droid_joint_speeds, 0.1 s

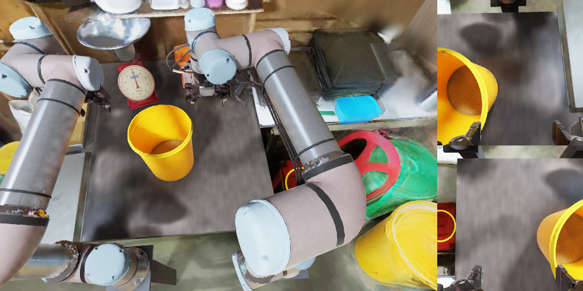R joints 105 -87 76 -79 -91 15, 457 -47 1192, 0 -3 -100, 0 100 -3, 88. L joints 82 -95 85 -80 -94 -8, 461 350 1188, -1 -7 -100, -1 100 -7, 87. Camera -96 -49 1800, 54 -3 -84, -7 -100 -1

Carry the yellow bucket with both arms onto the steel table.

done
